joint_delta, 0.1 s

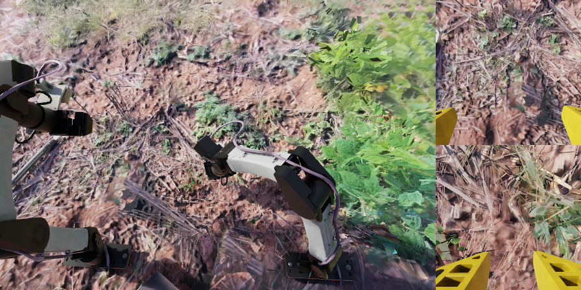R joints 51 118 81 -35 13 31, 308 -22 60, 35 9 -93, 30 -95 2, 38. L joints 12 78 99 -84 5 10, 278 392 346, 47 1 -88, 2 -100 -1, 94. Camera -122 -43 880, 56 3 -83, 5 -100 0

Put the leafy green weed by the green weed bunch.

R445487510464495532501
